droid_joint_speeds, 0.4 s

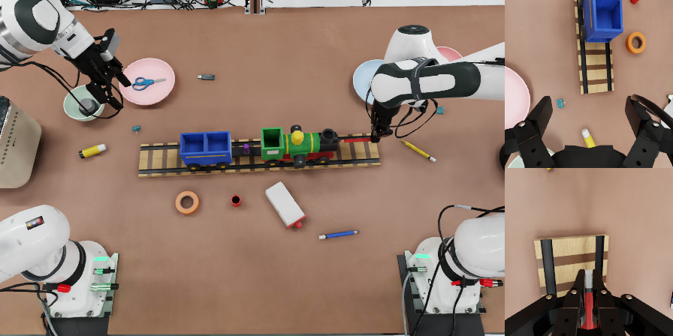R joints -4 7 24 -138 4 126 105, 369 -362 90, -33 -1 -94, -94 -5 33, 10. L joints 29 -6 -36 -130 -29 109 95, 428 372 244, -25 -37 -89, -97 3 26, 87. Camera -94 16 1035, 36 1 -93, -1 -100 -1

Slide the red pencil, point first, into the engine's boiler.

[0.17, 0.15, 0.10, 0.18, 0.00, -0.02, 0.26, 1.00, 0.00, 0.00, 0.00, 0.00, 0.00, 0.00, 0.00, 0.01]
